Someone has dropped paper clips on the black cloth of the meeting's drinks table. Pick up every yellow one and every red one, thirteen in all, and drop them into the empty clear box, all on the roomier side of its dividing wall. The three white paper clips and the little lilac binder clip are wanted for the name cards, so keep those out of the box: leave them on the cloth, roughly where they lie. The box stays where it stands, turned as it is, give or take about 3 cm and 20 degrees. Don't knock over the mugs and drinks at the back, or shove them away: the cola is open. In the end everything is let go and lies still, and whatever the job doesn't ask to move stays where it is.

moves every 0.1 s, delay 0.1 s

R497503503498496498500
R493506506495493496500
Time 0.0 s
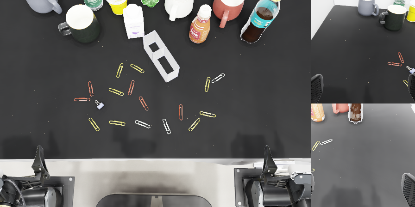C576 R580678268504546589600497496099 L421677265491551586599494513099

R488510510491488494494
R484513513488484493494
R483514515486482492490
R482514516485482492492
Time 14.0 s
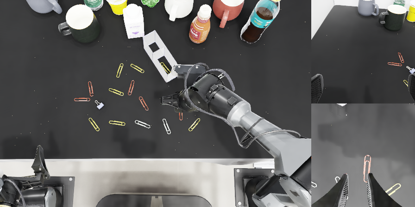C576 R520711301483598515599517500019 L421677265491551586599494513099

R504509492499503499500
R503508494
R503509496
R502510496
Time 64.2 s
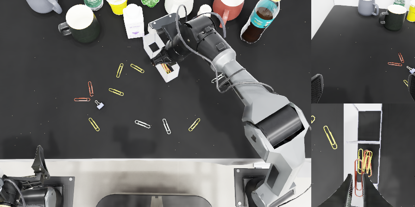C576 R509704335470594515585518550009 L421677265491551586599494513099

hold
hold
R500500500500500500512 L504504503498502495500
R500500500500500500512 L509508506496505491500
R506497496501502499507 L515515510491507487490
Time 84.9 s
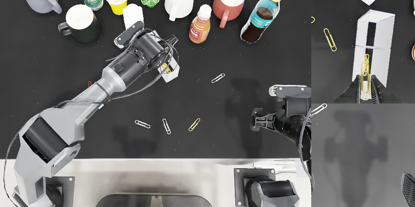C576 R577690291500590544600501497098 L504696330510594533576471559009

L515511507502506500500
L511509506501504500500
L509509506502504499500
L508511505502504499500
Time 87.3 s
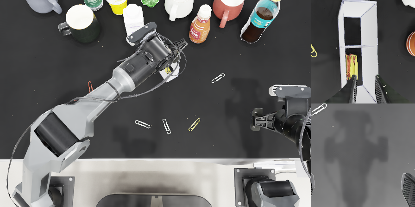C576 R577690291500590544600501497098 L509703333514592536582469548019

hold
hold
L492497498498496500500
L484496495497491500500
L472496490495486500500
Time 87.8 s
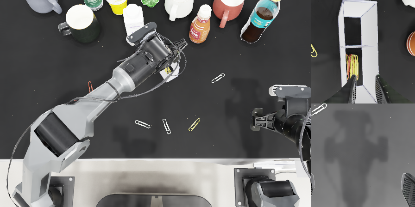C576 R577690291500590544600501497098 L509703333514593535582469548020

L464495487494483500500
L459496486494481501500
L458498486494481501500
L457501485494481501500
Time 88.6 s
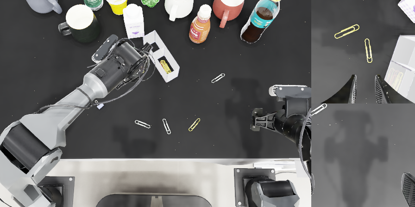C576 R577690291500590544600501497098 L486703324501596526560478577020

L460505484494481500500
L461506484494481500500
L461507483493481500500
L462508483493481500500
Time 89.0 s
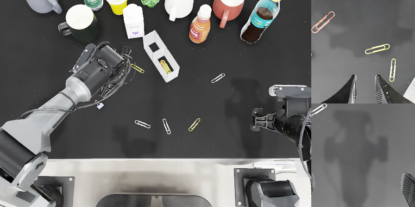C576 R577690291500590544600501497098 L473705320495598521545483588020

L461508482493481500500
L462509482493481500500
L462509482493481500500
L463510482493482500500
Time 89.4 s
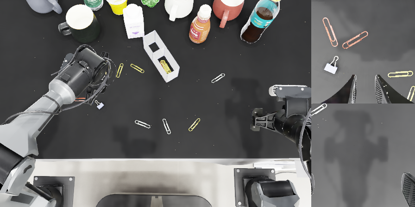C576 R577690291500590544600501497098 L461708316492599513527490596020

L466510483494483500500
L475507486495487500500
L481507489496489500500
L484507491497490500500
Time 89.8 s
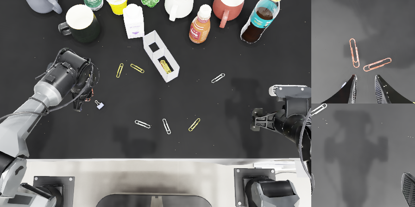C576 R577690291500590544600501497098 L451711312489599505512496599020

L486507491497491500500
L488506493498492499500
L492504495499493499500
L496505496500495499500
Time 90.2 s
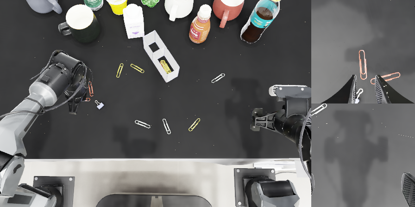C576 R577690291500590544600501497098 L446714310488599501505499600020

L498507497500496499500
L499508497499496499500
L499509497499496499500
L499509497499496500500
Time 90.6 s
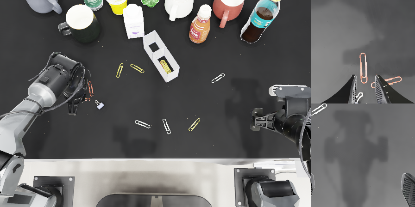C576 R577690291500590544600501497098 L446715309489599502503498600020

L499508497498496500500
L499506497498497500500
L499505496
L499504497
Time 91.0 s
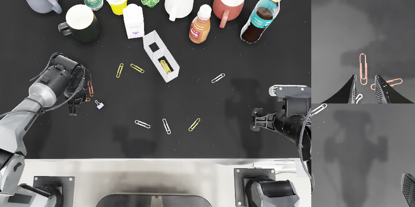C576 R577690291500590544600501497098 L446716309489599502502498600020

L499504497
L500503497
L500502497
L500501498
hold
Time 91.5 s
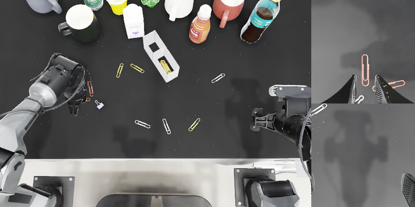C576 R577690291500590544600501497098 L446717309489599501500499600020

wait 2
L500509500
L500517501
L500520501
L500517502
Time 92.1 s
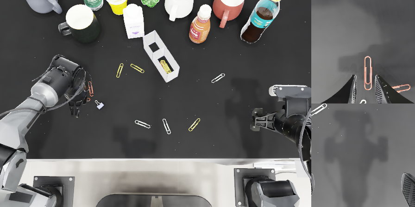C576 R577690291500590544600501497098 L446720308489599499499501600020

L500514502
L500512502
L500508502501500500494
L499505502501500500494
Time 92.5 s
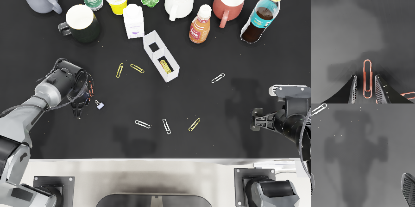C576 R577690291500590544600501497098 L446725308490599500499500600018

L499505500
L499505498
L499505498
L499506498
L499505498499501501493
L499505498499501501493
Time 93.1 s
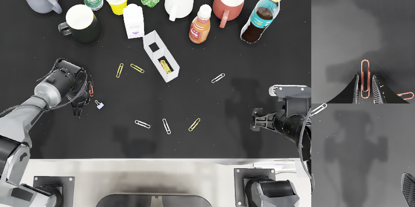C576 R577690291500590544600501497098 L446725309490600501498499600012

L500499498500502501500
L501493499500504501500
L508484501502508501500
L515475505504512500500
L513476505504511500500
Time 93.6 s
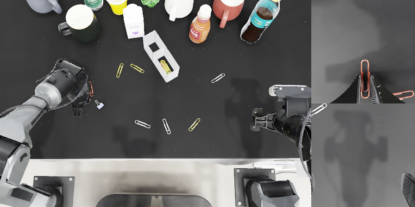C576 R577690291500590544600501497098 L447724309490599501501499600009

L508479507504507500500
L503485505503504500500
L502487504502503500500
L502488505502503500500
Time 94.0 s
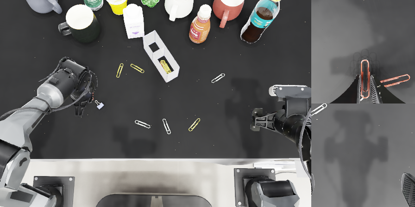C576 R577690291500590544600501497098 L449722309490599502506498600009

L502488505503503500500
L502490504503502500500
L501494502
L500497501
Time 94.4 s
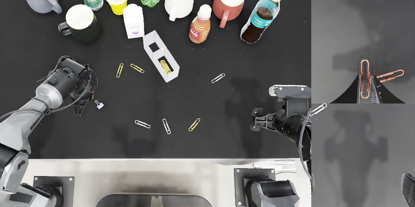C576 R577690291500590544600501497098 L450719310490599505508496600009

hold
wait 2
L508497503501504500500
L515494506503508500500
L525489509504512499500
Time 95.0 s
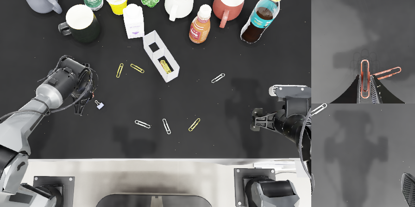C576 R577690291500590544600501497098 L451718311490599506511495599009

L531487511504514499500
L534485512504515500500
L535486512504515500500
L534487511504515501500
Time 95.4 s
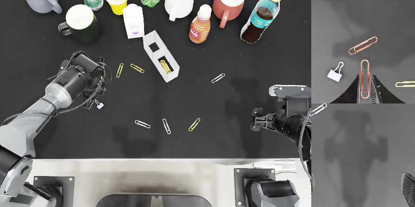C576 R577690291500590544600501497098 L461712315494599514526488596009

L534487512504515501500
L534488512504515501500
L535488512504515501500
L535489512504515501500
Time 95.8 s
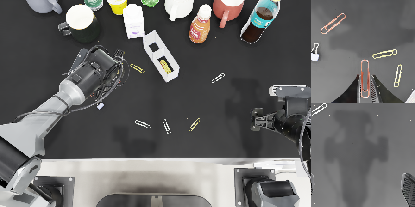C576 R577690291500590544600501497098 L473705319497598522542481589009

L535489512504515501500
L535490512504515501500
L536491513504515501500
L537492513504515501500
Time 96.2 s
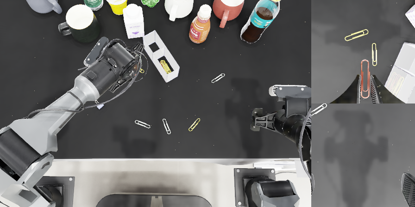C576 R577690291500590544600501497098 L485700324502596528556476579009

L537493514504515501500
L537497513504515500500
L535500512504514500500
L526503509503511501500
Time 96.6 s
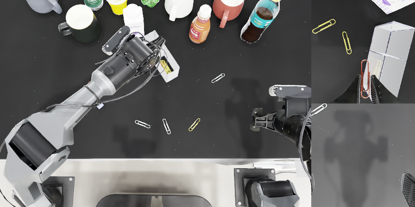C576 R577690291500590544600501497098 L497696328507594532569472567009

L523508507502509501500
L519511507501508501500
L517512507501507501500
L515511506501506501500
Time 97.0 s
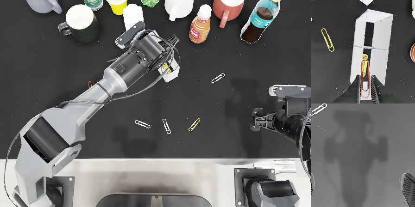C576 R577690291500590544600501497098 L504697331510593534575470559009

L512509504501505500500
L510509503502505499500
L509510504502505499500
L510513504502506499500
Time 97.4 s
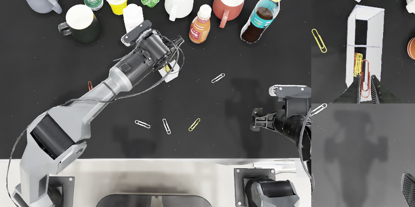C576 R577690291500590544600501497098 L507698332512593535579470554009

L509515503501506500500
L508516502501506500500
L506514500500504500500
L505511500
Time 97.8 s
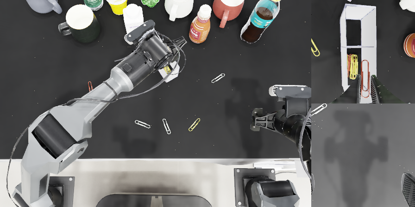C576 R577690291500590544600501497098 L509700333514592536581469549009

L504509500
L504509500
L504508500
L503508500
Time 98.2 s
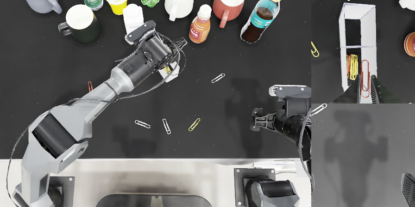C576 R577690291500590544600501497098 L509700333514592536582469548009

L503507499
L502505499
L501503499
hold
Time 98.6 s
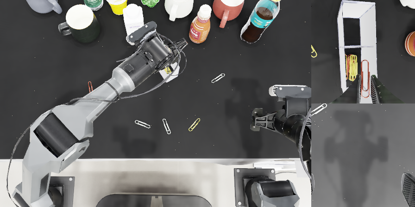C576 R577690291500590544600501497098 L510702333514592536582469547009

hold
hold
hold
L500499500500500500511
L500499500500500500511
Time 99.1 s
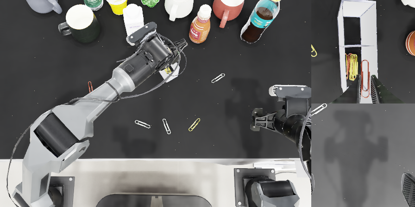C576 R577690291500590544600501497098 L510702333514592536582469548011

L500499500500500500507
hold
hold
hold
